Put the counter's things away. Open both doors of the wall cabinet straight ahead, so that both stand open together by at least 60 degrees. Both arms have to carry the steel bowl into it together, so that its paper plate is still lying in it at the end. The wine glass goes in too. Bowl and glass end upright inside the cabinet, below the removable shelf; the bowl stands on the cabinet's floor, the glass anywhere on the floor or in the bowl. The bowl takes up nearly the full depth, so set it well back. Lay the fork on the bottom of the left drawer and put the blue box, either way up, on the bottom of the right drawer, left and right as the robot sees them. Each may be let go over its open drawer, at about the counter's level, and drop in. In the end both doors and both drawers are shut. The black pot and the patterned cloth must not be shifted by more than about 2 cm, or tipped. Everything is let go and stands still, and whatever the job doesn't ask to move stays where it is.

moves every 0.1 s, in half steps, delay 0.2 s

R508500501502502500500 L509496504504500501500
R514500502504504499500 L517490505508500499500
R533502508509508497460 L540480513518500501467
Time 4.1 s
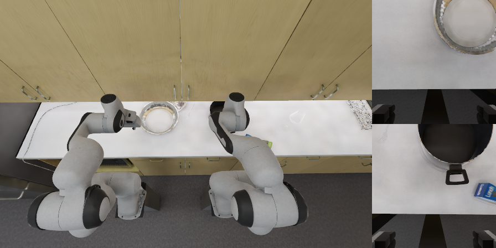C563 R554737365502600497600498504077e558650252 L406737362499600498600501501079e408650248

R549502509513510498460 L560470517526500501467
R565504510517514497460 L580462519535498500481
R574508507519516495460 L588460518539496499500
R566508504517514495480 L579468512535496498506
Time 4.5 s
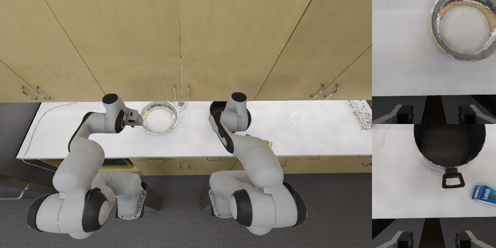C563 R558736367502600502600498501030e557650252 L411734365499600506600501500041e408651246

R566510504517512495500 L577468510537496499500
R566508504519512495500 L577468512537496499500
R562508503517512495500 L571472511535496498500
R564510504517512495500 L573470511535496498500
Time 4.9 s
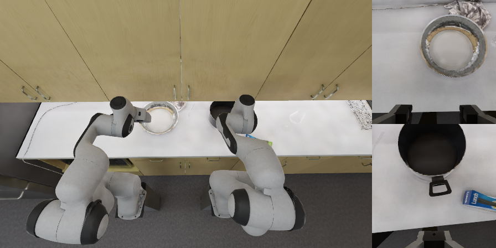C563 R567736370504599510600497493000e555650251 L423727369499597525600502500046e408654240

R566510504518514493500 L575468514537496499500
R560510503517512495500 L569472512533496498500
R564510506517512495500 L572470515535496498500
R566510506517514495500 L574468516535496498500
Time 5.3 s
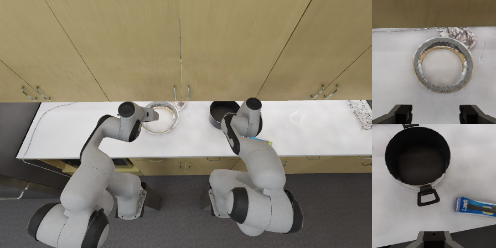C563 R575736372506598518599496486000e554650250 L432721372498591541600502500046e409656237

R562510507515512495500 L568472516533496498500
R564512507515512495500 L568470518535496500500
R565514510515514495500 L567466522536496501500
R561516509515512495500 L559468523534494502500
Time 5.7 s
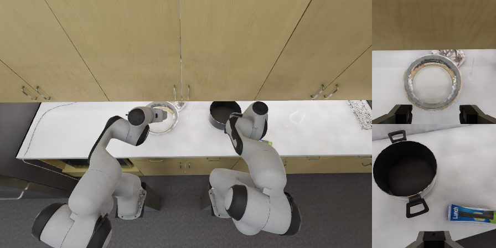C563 R586736374510595528597496478000e553650251 L446715375500581558600500500046e412657235

R565518510515514497500 L562464526534494502500
R567518510515514497500 L568460531536494502500
R561516511513512496500 L564460530534496502500
R563516511513512494500 L566460530536496502500
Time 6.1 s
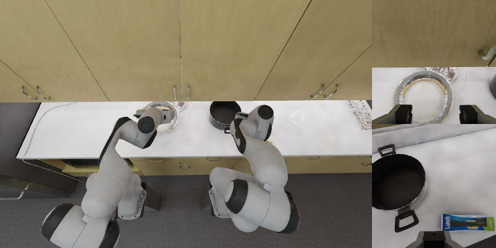C563 R595736376514592536596497471000e552649254 L457710378500570572600500500046e419658234

R561516511513512494500 L564460530534496502500
R559514511513512496500 L560462529532494502500
R543516508509508497500 L541472522524494502500
R537514507507506497500 L533476518520494502500
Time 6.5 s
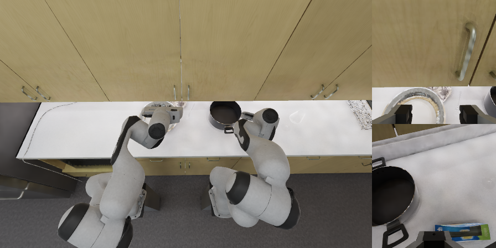C563 R602736377518589542594498465000e553648258 L466704381500558582600500500046e428660234

R533512508505506497500 L527480517518496501500
R533510508505506497500 L527480517518496501500
R531510506505504497500 L525484517516496501500
R527510507 L520486514514496501500
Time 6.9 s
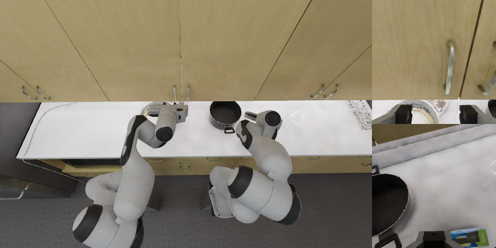C563 R608737378521586547592500460000e554646262 L473700383499548588600500501046e437664234

R523510506500502498500 L514490513512496500500
R521508506500502498500 L512490510510496502500
R521508506500502498500 L514492511510496502500
R521508506502502498500 L516490511510498500500
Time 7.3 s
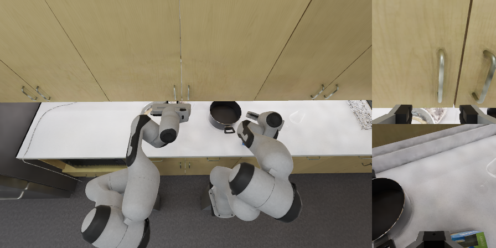C563 R611737379522585548591500458000e555646263 L477698384499542591600500501046e442666234

R519508506 L514492513510498500500
R515508505 L508496512508498501500
R511508504 L503498509
R509508504 L501500508
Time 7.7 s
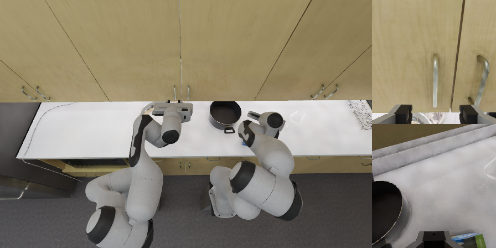C563 R613737379523584550590501457000e556646265 L479696385499539592600500501046e444668234

R508508503 L499500506
R506508503 L499500506
R503506505 L499500506
R499504504 L501500504
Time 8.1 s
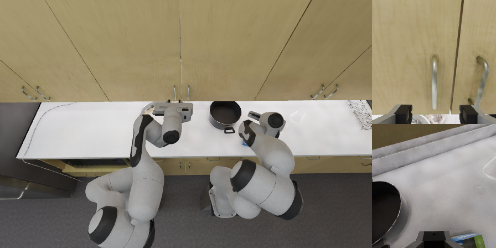C563 R614737379523584549590500457000e556645265 L479696385498538593600501502046e445669234

R500500502
hold
hold
hold
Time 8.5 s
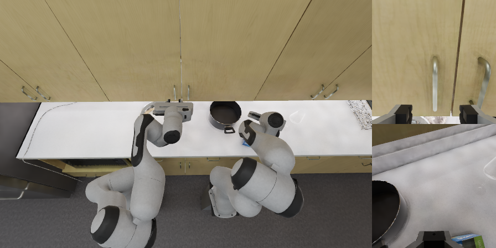C563 R615738380523584549590500457000e557645267 L479696386497537593600501502046e447669234

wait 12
R496502497
R496502497
R496502497 L499502508
L499504516
L498510536
L498514555
L499520573
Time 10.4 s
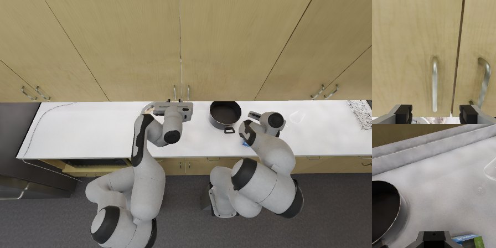C563 R615738380523584549590500457000e557645266 L479696386497537593600501503046e448669235

L503524584
L505522576
L508520567
L510514548
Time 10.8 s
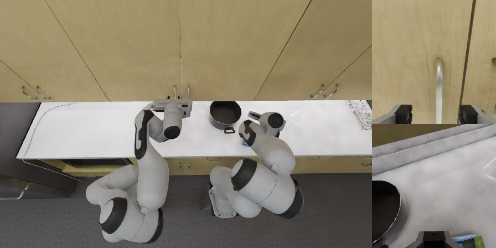C563 R614738380523584549590500457000e557645266 L478698393496536593600502503046e452668241

L510510534
L509506520
L508504514
L506502509498502498483
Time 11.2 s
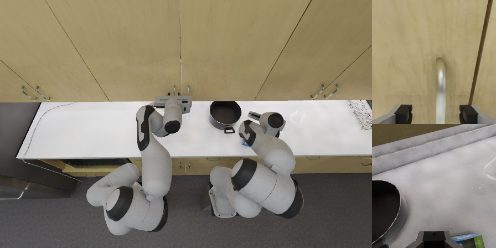C563 R614738380523584549590500457000e557645266 L478701401496537593600502503046e456666249

L506502509498500498483
L504504509
L504504509498500498507
L503504507
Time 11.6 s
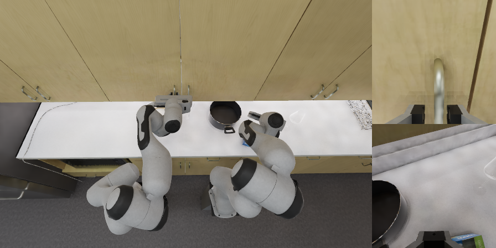C563 R614738380523584549590500457000e557645266 L478701401497537593600501503021e456666250

L503502507
hold
L502500502500502500495
L500500500500500500495
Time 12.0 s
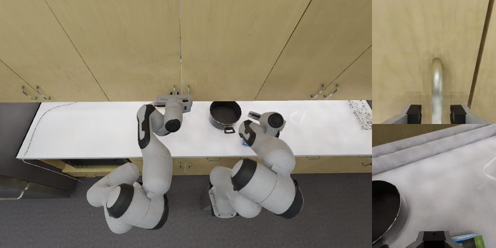C563 R614738380523584549590500457000e557645266 L479701402497537593600500503028e456666251

hold
hold
hold
hold
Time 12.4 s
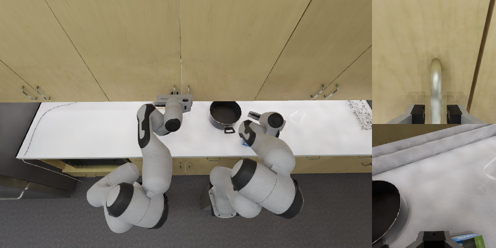C563 R614738380523584549590500457000e557645266 L479701402497537593600500503021e456665252

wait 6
L498500498500500500494
L498500498500500500494
hold
L500500498500500500505
hold
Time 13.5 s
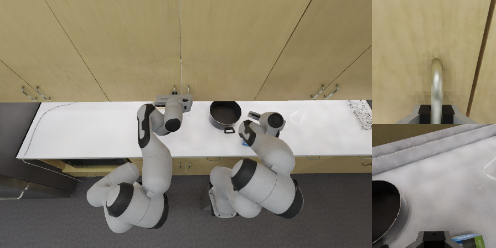C563 R614738380523584549590500457000e557645266 L479701402497537593600500503012e456665252

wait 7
L498500498500500500494
L498500500500500500494
hold
L498500498
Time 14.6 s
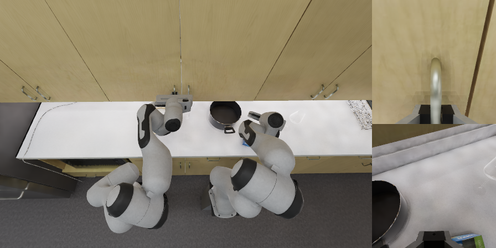C563 R614738380523584549590500457000e557645266 L479701402497537593600500503008e456665252

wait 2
L499500496500500500493
L497498493500502500493
L496498479500502500493
L496498465
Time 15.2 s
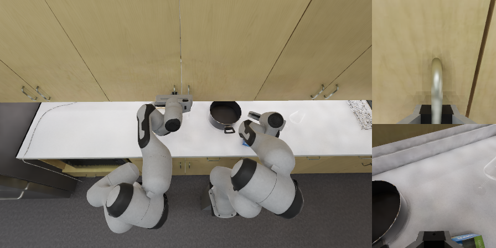C563 R614738380523584549590500457000e557645266 L479701402497537593600500503008e456665251

L493498440500504500493
L490498421500506500493
L485498406500506500493
L480498399500506500493
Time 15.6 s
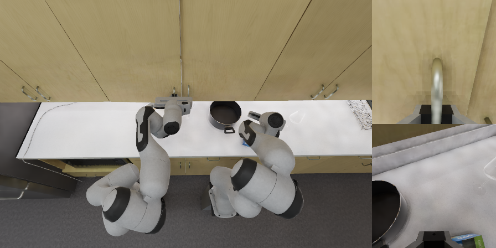C563 R614738380523584549590500457000e557645266 L479701399498537593600500502008e454665248

L480498417
L478498417500504500493
L475498414
L479498435
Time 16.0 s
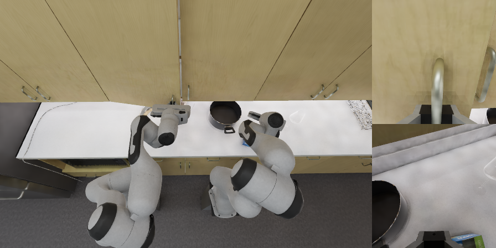C563 R614738380523584549590500457000e557645266 L476701384503537593600500497008e444668235

L477498435500502500493
L477498437
L478498441498504500493
L478500443
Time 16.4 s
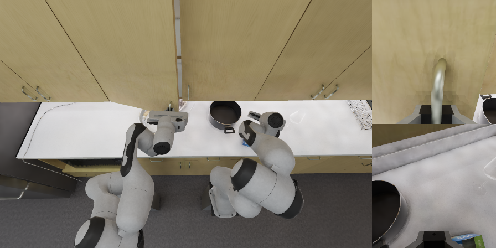C563 R614738380523584549590500457000e557645266 L474701375504537593600500495008e436671226

L482500454
L486498465
L492498478
L494498489
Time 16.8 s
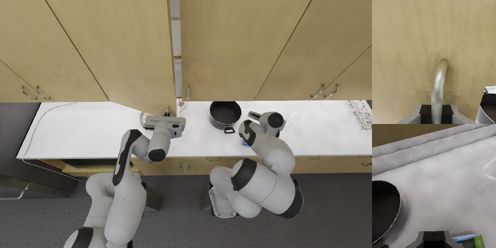C563 R614738380523584549590500457000e557645266 L471701367506537593600500493008e427675218

L499498494498500502523
L500498498498500502523
L501496492498496502521
L499492486499492504500
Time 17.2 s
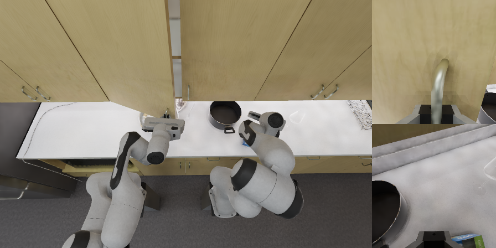C563 R614738380523584549590500457000e557645266 L470701365507536593600500493019e424677216

L503484470503486507500
L508476457504482509500
L524472445508474514500
L533468439511468518500
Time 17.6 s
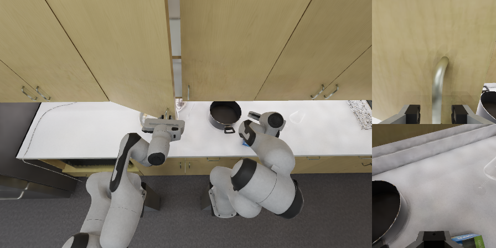C563 R614738380523584549590500457000e557645266 L470701363503538593600501496030e423680214

L552470446514464525500
L563472455515460531500
L570474482516456537500
L572474509515454539500
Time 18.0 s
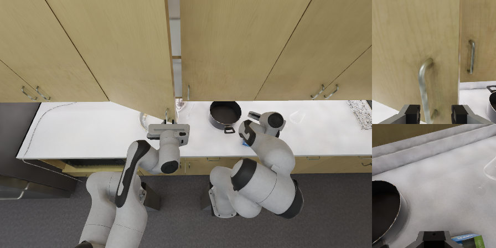C563 R614738380523584549590500457000e557645266 L475698354489535593599511508030e423692207

L567474547515452541500
L562474572513452543500
L553476591511454543470
L547478598508456544470
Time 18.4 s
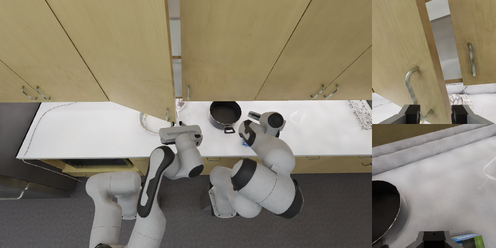C563 R614738380523584549590500457000e557645266 L484695352465525590592528528030e437701208

L535480598506458546485
L526482594504460547500
L507484583500462545500
L493486572496464542500
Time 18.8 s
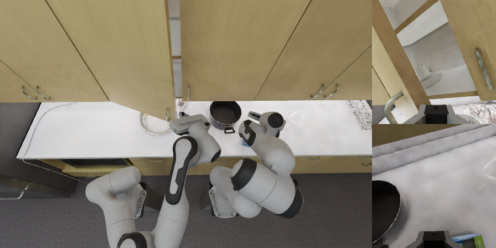C563 R614738380523584549590500457000e557645266 L488693363446513583579542545000e457703218

L476488555496466536500
L471490539497470530500
L471492527498476524500e531502540
L474494518498480520500e523500531
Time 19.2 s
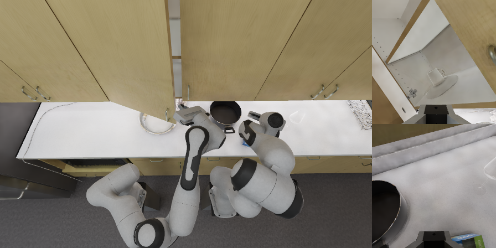C563 R614738380523584549590500457000e557645266 L486691375429502571559556558000e470705231

L479496515497482516500
L483500513498486514500
L485500516498486512500
L485500516498488512500
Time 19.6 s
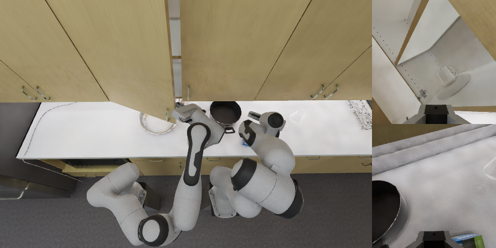C563 R614738380523584549590500457000e557645266 L481691377424497564550560562000e473706234

L485500518498486510500
L485500518498486512500
L489500514498490510500e512492523
L496498513498492510500e511492518
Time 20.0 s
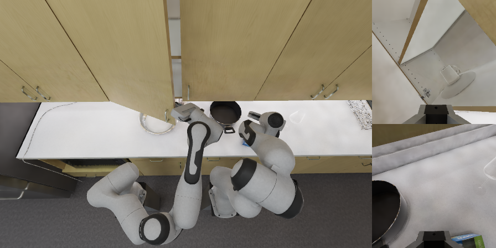C563 R614738380523584549590500457000e557645266 L479691378421495561546562564000e473706235

L500500510499494508500
L504502511497496506500
L504502511497496506500
L504502511497496504500
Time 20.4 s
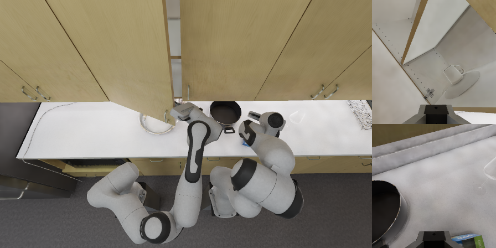C563 R614738380523584549590500457000e557645266 L477690378420493559543563565000e474706236

L504502511
L504502511
L503500509
hold
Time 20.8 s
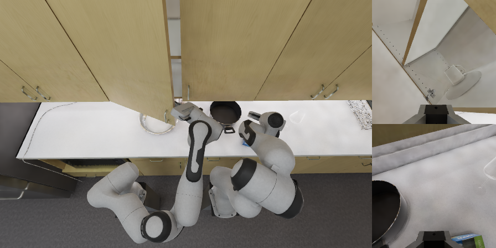C563 R614738380523584549590500457000e557645266 L478690379419492558541564566000e475706237

hold
hold
L499502496
L499502496
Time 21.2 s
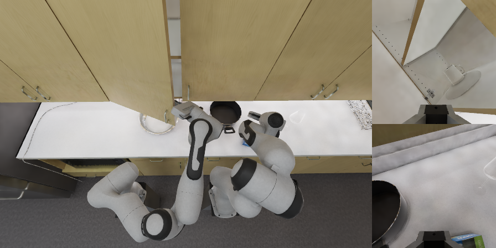C563 R614738380523584549590500457000e557645266 L478690380419493558540564565000e475704238

L499500496
L499500496
L499500496
L499500496
L497500495
L496500497
L496500499
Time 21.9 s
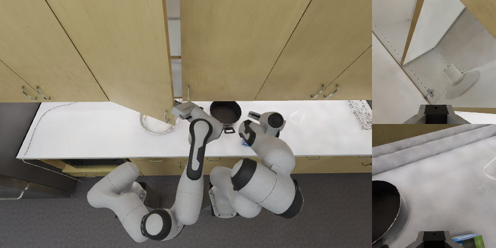C563 R614738380523584549590500457000e557645266 L478690380419493558541564565000e475704238

L496500499
hold
hold
hold
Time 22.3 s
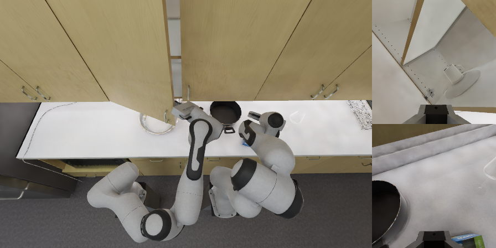C563 R614738380523584549590500457000e557645266 L478691379419493558541564565000e475704238

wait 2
L498498498502498502500
L497498493500496502500
L492500486500492502500
L490500478498486502500
L487500469496482501500
L488500463493478503500
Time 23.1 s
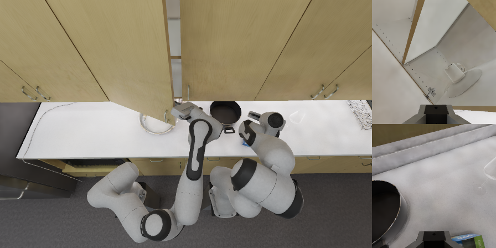C563 R614738380523584549590500457000e557645266 L477691378418493556539564566000e475704238

L489502461491474503500
L491502460489474502500
L491504460489474502500
L491506460487474502500
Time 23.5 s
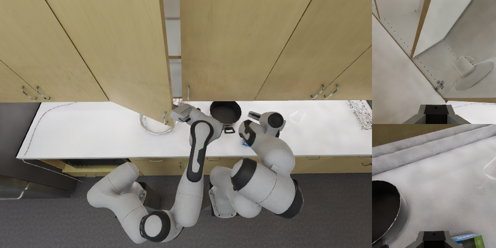C563 R614738380523584549590500457000e557645266 L473690373412493547532565569000e474704237

L490508455486474501500
L487510451484474501500
L484510444481476503500
L479510437479476502500
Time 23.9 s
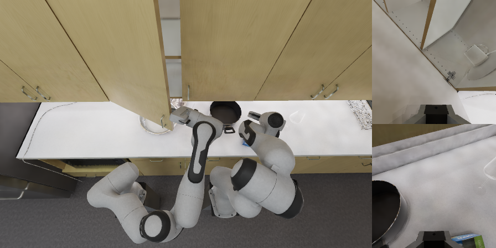C563 R614738380523584549590500457000e557645266 L470690367407493535522568570000e474704237

L474510432477480502500
L466508429475482504500
L457506425475486504500
L449502424473490503500
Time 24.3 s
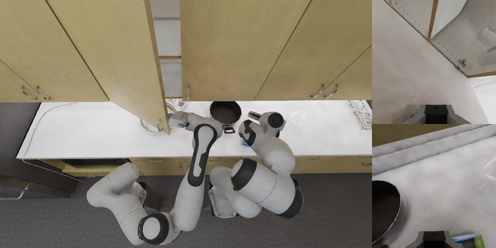C563 R614738380523584549590500457000e557645266 L467690359404494526513573567000e473704235

L443498425473494503500
L438496426473496503500
L434496429473498501500
L429498434473498501500
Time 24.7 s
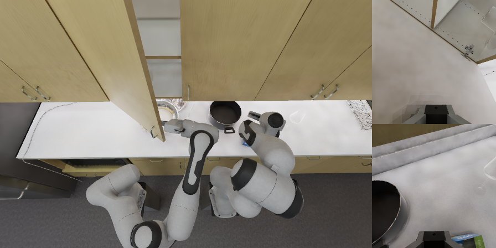C563 R614738380523584549590500457000e557645266 L460691347402494520507580559000e466704226

L425498442474498499500
L422496447474498497500
R489494502501500496500 L419496455474496495500
R477488502501498492500 L416494460475494493500
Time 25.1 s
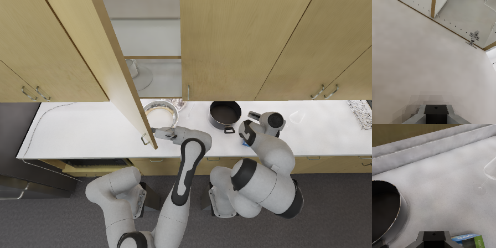C563 R614738380523584549590500457000e557645266 L450690337402495520506586551000e455702218

R453474504501494486500 L416494469477492492500
R431464502504492480500 L419494475479490492500
R434464496504494480500 L438496483483492493500
R425460490504496478500 L443496488485492493500
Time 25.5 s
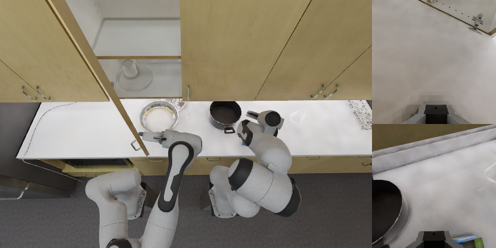C563 R611736382526583549591496460000e554645266 L438689331401499517507590543000e446701212

R422458484505496474500 L449496489487492492500
R415456485503496472500 L447494488487490492500
R431464479502498476500e433534435 L457494490489492492500
R431464477503498474500e431540433 L455492492489492492500
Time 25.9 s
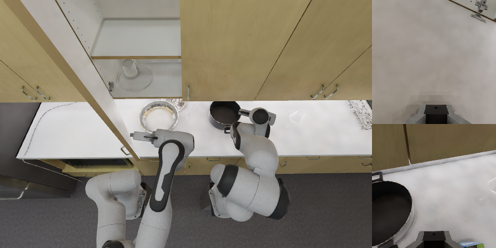C563 R600731384532579552592486464000e545647263 L430688329401503513508592539000e443699211

R431464479503500472500 L453492491490492490500
R422462482502500468500 L445492492490492488500
R438468481503502472500 L455492492492494490500
R438468481503504470500 L452492493492494490500
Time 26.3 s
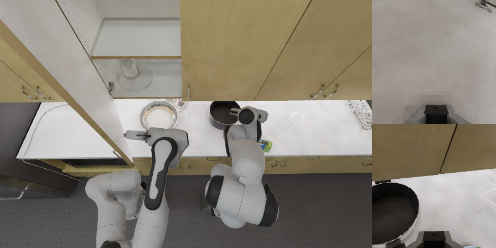C563 R588725385539574554591475468000e536651257 L423688329401507508510593536000e442698211

R439466479504504468500 L450492495492494488500e488486500
R428464483502504464500 L444490496490494486500e489484502
R446470482503504470500 L456492498492496488500
R446464486506506469500 L453494502492496488500
